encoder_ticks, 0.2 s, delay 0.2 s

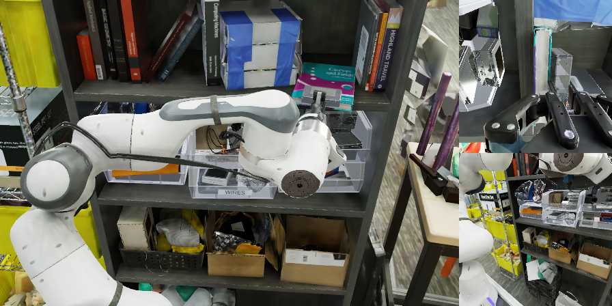R joints -121 -46 60 -126 133 111 -9, 560 -357 804, 99 -15 2, -2 -1 100, 19. Camera -408 -273 1285, 82 12 -56, 15 -99 0
670,1529,2735,613,3566,3312,1950,19

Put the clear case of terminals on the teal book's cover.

671,1529,2737,611,3573,3312,1941,33
